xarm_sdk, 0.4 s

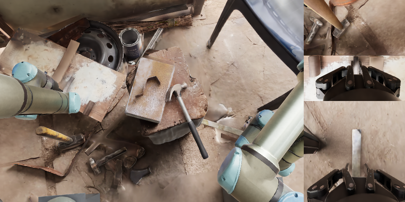R 275 -447 -368, -7 -1 -100, -93 37 6, 56. L 507 417 -181, 2 -4 -100, 53 85 -2, 20. Camera 150 -12 911, 26 1 -97, -8 -100 -3
right.set_servo_cartesian([275.4, -446.7, -367.9, 176.7, -2.0, -111.4])
right.set_gripper_position(540)
left.set_servo_cartesian([507.2, 417.1, -181.3, -178.6, 2.4, 148.1])
left.set_gripper_position(198)

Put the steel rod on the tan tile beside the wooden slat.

right.set_servo_cartesian([276.2, -447.3, -368.5, 176.8, -2.0, -111.3])
right.set_gripper_position(119)
left.set_servo_cartesian([507.4, 417.2, -181.1, -178.6, 2.4, 148.2])
left.set_gripper_position(369)
